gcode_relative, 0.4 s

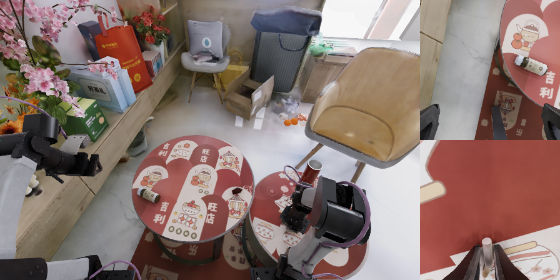R 191 -407 -40, -4 -5 -100, -69 -72 6, 13. L 273 349 291, 42 -2 -91, -3 -100 1, 90. Camera -98 -53 813, 69 -2 -72, -2 -100 1

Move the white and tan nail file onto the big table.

T1 G91 G1 X0.0 Y0.0 Z0.0 A0.1 B0.1 C0.0 S0.0
T2 G91 G1 X0.0 Y0.0 Z0.0 A0.0 B0.0 C0.0 S89.6
